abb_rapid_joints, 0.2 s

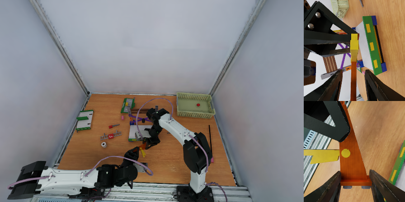R joints 36 110 92 -77 -37 -78, 220 -19 143, -42 45 -79, 88 43 -22, 41. L joints -81 71 35 -6 -53 60, 181 30 164, 86 -32 -40, -34 24 -91, 35. Camera -51 -64 895, 63 2 -77, 3 -100 0
T_ROB_R: MoveAbsJ [36.0,110.5,91.7,-76.6,-37.2,-78.1], vmax, fine, tool0;
T_ROB_R: g_MoveTo 40.7;
T_ROB_L: MoveAbsJ [-81.0,71.2,35.4,-6.1,-53.0,60.1], vmax, fine, tool0;
T_ROB_L: g_MoveTo 34.6;

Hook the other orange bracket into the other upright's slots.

T_ROB_R: MoveAbsJ [35.9,110.3,91.6,-76.7,-37.1,-77.9], vmax, fine, tool0;
T_ROB_R: g_MoveTo 0.0;
T_ROB_L: MoveAbsJ [-81.1,71.3,35.3,-5.8,-53.1,60.2], vmax, fine, tool0;
T_ROB_L: g_MoveTo 33.9;
